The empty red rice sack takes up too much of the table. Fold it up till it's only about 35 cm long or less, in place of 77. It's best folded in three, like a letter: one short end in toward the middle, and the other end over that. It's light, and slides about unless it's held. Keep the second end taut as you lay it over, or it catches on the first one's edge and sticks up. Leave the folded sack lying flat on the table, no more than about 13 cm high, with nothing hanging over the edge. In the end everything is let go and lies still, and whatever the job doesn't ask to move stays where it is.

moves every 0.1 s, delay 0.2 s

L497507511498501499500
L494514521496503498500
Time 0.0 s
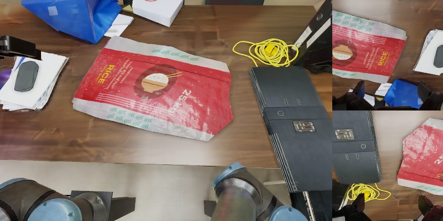C564 R593588327499588547400497505088 L410581332502586551400501504087

L489527540492505496495
L487534551490506494495
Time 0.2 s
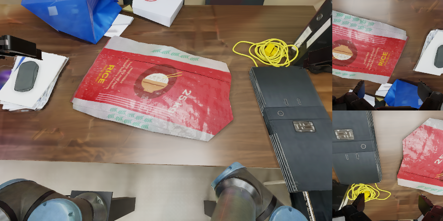C564 R593588327499588547400497505088 L409582333503586550400501504087

L484543562488507493485
L484545563488508493490
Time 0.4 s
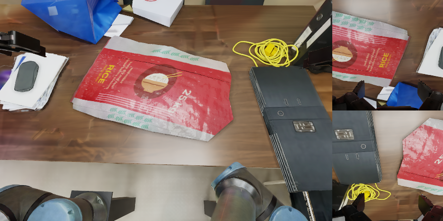C564 R593588327499588547400497505088 L407588341507589545400504508085

L484548563488508493480
L485548562488508493489
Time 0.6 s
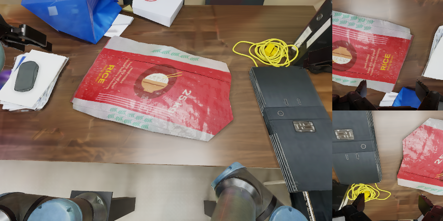C564 R593588327499588547400497505088 L404596353513592537401510512077

L485550562488508493479
L486551561488508493489
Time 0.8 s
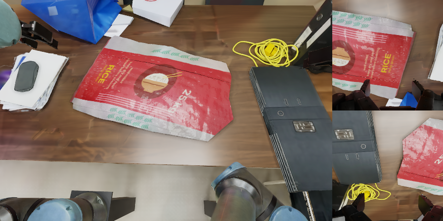C564 R593588327499588547400497505088 L401604364519594529402515516067

L487554559487508493480
L488555557487508493489
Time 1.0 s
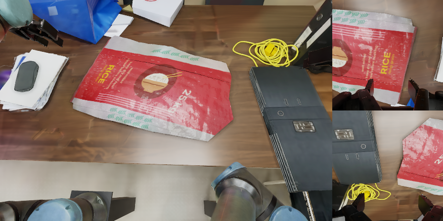C564 R593588327499588547400497505088 L399614376525595521404521520056

L490558554487508493483
L491560552488508493493
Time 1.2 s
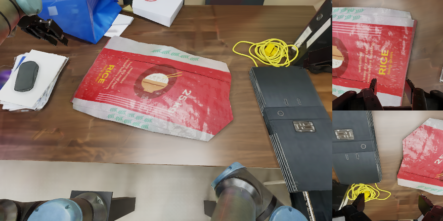C564 R593588327499588547400497505088 L397623387530595511406527522045

L494565547488508493494
L496568544488508493500
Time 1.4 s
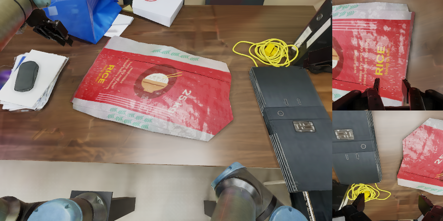C564 R593588327499588547400497505088 L395634397534594502409533525036

L501570533492505496500
L504569526497502498500
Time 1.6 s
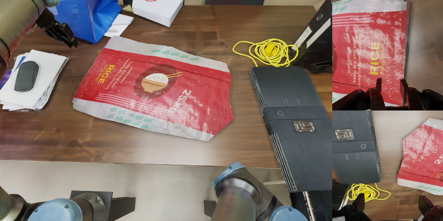C564 R593588327499588547400497505088 L394646405538592493412539527033

L507555512
L508542506
